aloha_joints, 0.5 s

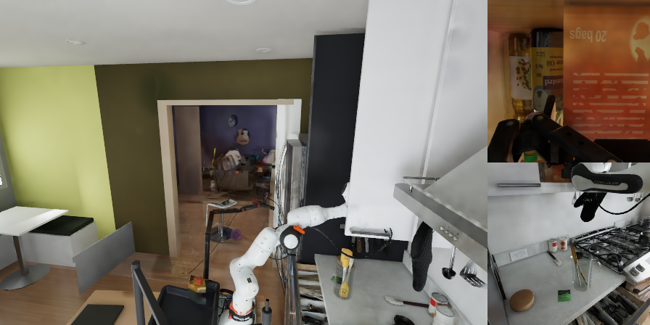R joints 20 34 -27 -46 -16 156 31, 882 69 635, 97 -19 -16, 20 98 0, 90. Camera 20 -1106 1117, -2 97 -22, 100 2 0
[0.348, 0.591, -0.464, -0.796, -0.285, 2.727, 0.537, 1.00]

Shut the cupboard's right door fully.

[0.498, 0.419, -0.568, -1.077, -0.427, 2.814, 0.653, 0.99]
